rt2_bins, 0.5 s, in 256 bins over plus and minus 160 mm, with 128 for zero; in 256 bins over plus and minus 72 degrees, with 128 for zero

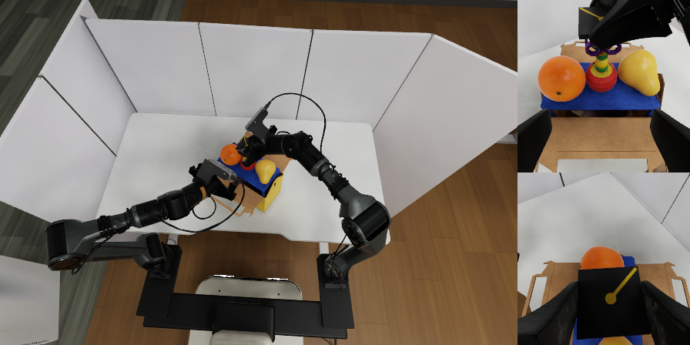R 323 21 325, 37 64 -67, 86 -50 -1, 54. L 224 82 305, 69 -43 -58, -53 -85 0, 89. Camera -153 -38 1067, 46 2 -89, 5 -100 1

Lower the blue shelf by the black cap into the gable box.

0 128 128 91 128 128 128 146 128 128 128 128 128 128 27
